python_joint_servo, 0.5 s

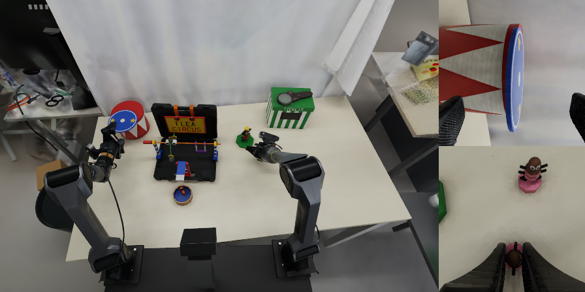R joints 10 116 -60 -51 25 87, 420 -268 32, 44 -23 -87, -47 -89 0, 14. L joints 20 120 -50 25 -58 -101, 501 386 135, 98 -6 -17, 17 -1 98, 95. Camera -112 -33 950, 54 -3 -84, -5 -100 0
right.servo_j([0.173, 2.017, -1.049, -0.894, 0.443, 1.525])
right.gripper.move(0.014)
left.servo_j([0.348, 2.095, -0.868, 0.445, -1.012, -1.760])
left.gripper.move(0.095)

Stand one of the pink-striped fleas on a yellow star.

right.gripper.move(0.005)
left.servo_j([0.328, 2.190, -0.923, 0.407, -1.129, -1.730])
left.gripper.move(0.050)
